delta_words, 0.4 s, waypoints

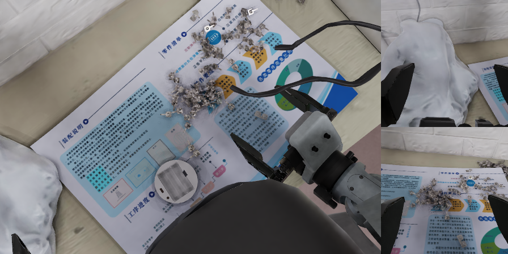R 92 610 136, -69 29 66, 69 -1 72, 82. L -233 544 -43, -40 32 86, 91 0 42, 82. Camera 717, 0 98 19, 100 0 0

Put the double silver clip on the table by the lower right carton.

R right 9 down 17 away 6 tipnear 6 ccw 4 tipright 8 close 55
